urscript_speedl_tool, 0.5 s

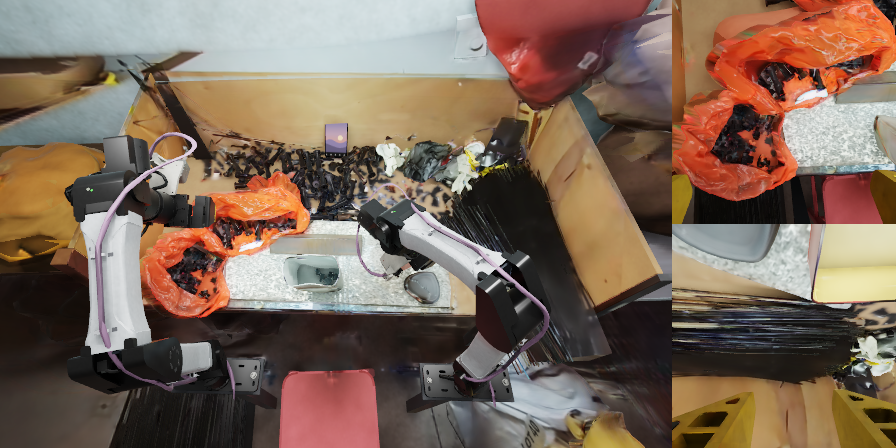R 213 780 404, 57 77 31, -48 0 88, 41. L -327 621 406, 3 89 45, 100 -1 -5, 94. Camera 936, -1 85 52, 100 1 0

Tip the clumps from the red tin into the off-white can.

halt
